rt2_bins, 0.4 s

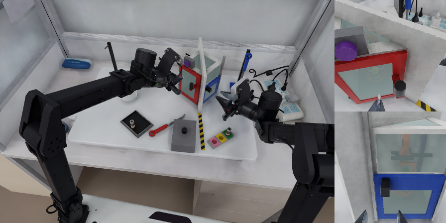R 466 -124 109, 58 80 -14, 81 -58 0, 29. L 465 36 173, 62 -63 -47, -71 -70 0, 0. Camera -110 -37 710, 61 13 -78, 18 -98 -2

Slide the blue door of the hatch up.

0 128 128 128 128 128 128 174 122 123 121 132 134 113 255
